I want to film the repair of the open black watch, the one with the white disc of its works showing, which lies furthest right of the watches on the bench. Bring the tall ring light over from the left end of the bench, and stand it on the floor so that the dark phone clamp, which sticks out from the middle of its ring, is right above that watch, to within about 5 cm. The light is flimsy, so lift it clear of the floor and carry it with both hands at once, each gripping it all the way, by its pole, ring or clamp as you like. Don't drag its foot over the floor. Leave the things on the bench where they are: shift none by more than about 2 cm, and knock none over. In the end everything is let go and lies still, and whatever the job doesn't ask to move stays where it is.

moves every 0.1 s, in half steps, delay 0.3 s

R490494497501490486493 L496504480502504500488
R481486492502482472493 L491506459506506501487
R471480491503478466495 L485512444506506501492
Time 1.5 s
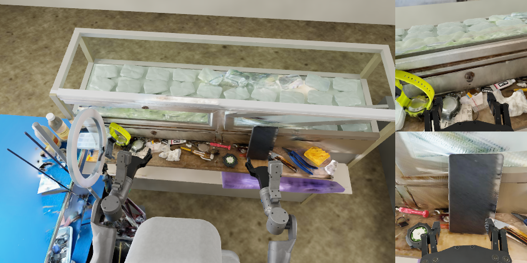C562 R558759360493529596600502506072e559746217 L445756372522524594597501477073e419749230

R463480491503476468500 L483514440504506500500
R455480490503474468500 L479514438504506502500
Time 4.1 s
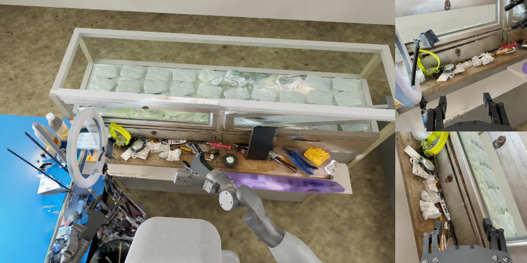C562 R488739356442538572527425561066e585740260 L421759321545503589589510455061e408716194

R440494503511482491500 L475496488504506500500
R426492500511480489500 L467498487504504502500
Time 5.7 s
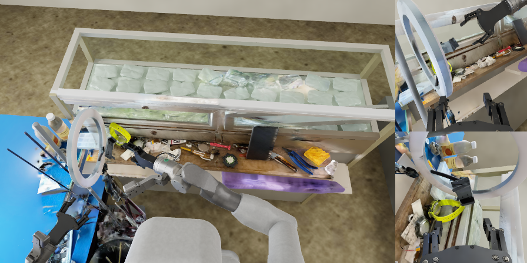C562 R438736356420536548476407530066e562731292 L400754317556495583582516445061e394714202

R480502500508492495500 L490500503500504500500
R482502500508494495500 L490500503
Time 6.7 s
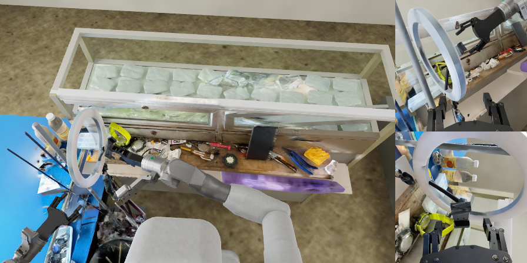C562 R428737356416536542465407511066e557725299 L393751320560492580580519443061e386710209

hold
hold
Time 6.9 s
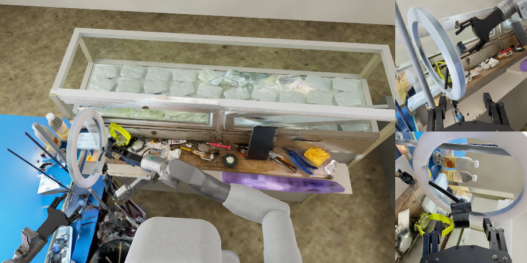C562 R428737356416536542465407511066e557725299 L393751320560492580580519442061e386710209

R487506507 L506500523502516504500
R475514514 L514500545501532510500
R471518516 L513498559503538512500
R473516516 L508500553503534512500
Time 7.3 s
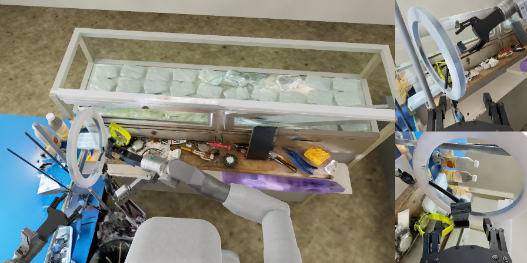C562 R427737356417536542465407511066e556725299 L394751320561492579578519441061e385710210

R483510511 L501502534501520508500e462484571
R487508507e491484513 L506500527501518506500e467476561
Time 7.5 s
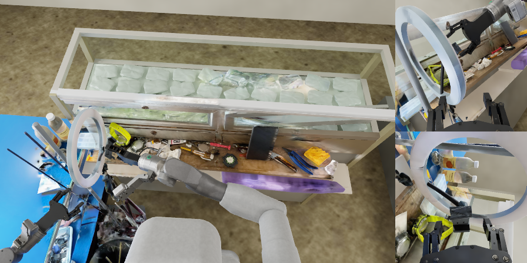C562 R424738357416536542465407511066e554724299 L395751325571494570569523432061e380711218

R485508507e491482513 L516508519497522508500
R487508509 L514502521499520508500
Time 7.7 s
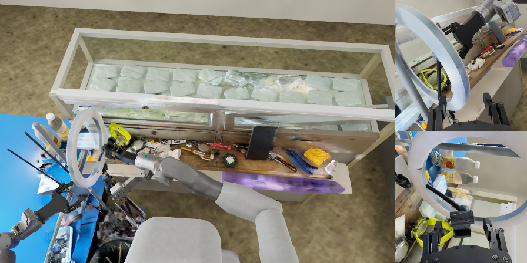C562 R422739359416536542465407511066e551724300 L396751329578496562561526425061e376712227

R492504505 L511510509497514508500
R494504503 L512514501496508506500
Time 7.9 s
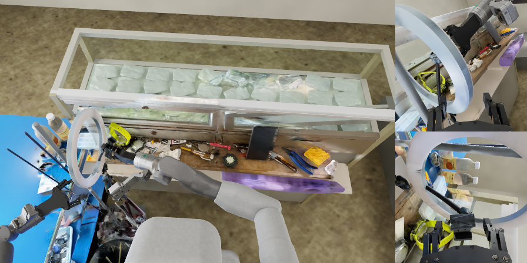C562 R420740359416536542466407511066e550723301 L397750332582497557556527422061e372708234

R494502501 L512508503498504502500
R494504501 L511500507502504500500
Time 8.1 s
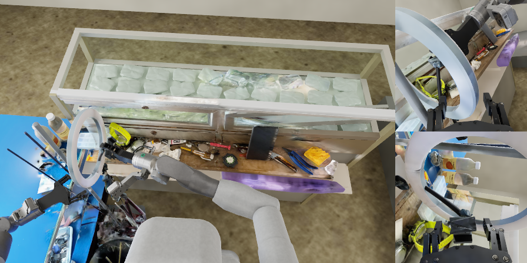C562 R419741360417536542465407510066e549722302 L398750334585499553551529419061e368702241

R494504503e499484510 L513500507502504500500e506520497
R496504504e499482512 L513502507500504502500e506520495
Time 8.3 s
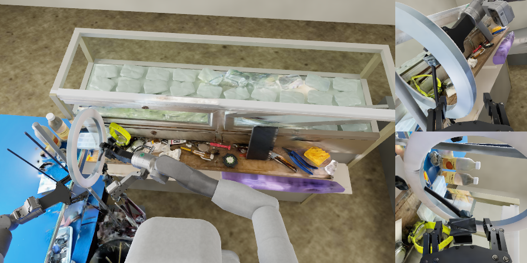C562 R419741360417536542465407511066e548722302 L399751334586501551549529418061e367699244

R497502506 L509496509
L505494506
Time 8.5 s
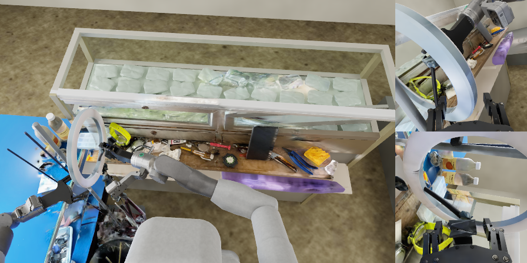C562 R418741360416536542465407511066e548721302 L401751335587501550547529417061e367700245

hold
hold
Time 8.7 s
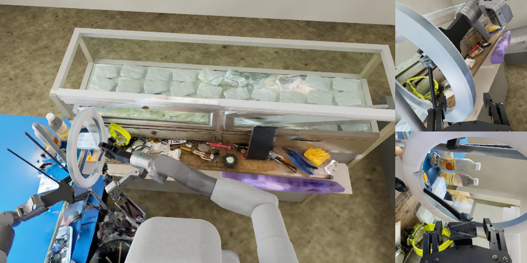C562 R417741361416536542465407510066e547719303 L402752335587501549546529416061e368702244

hold
hold
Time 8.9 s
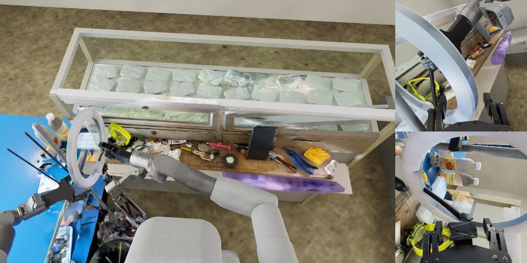C562 R417741361417536542465407510066e547719303 L402751336587501549546530416061e368702244

R500502500500500500460 L502500500500500500460
R500500500500500500460 L502500500500500500460
R500500500500500500460 L500500500500500500460
R500498500500500500466 L496498502500500498466
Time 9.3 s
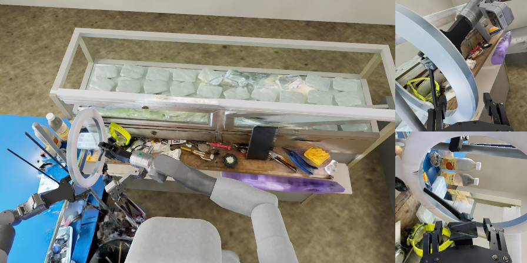C562 R417741361417536542465407511060e547719303 L402751336587501549546530416055e368702244

R500498500500500500466 L496498502500500498466
R500498500500500500466 L498498502500498500466
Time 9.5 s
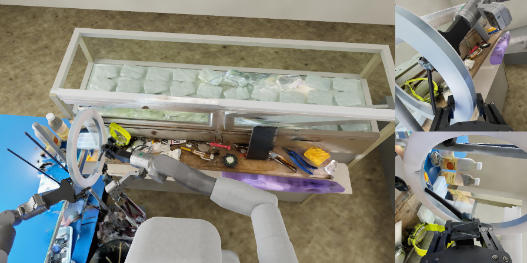C562 R417742361417536542465407511034e547719303 L403751335588502548545529416035e368702244

L498498502
hold
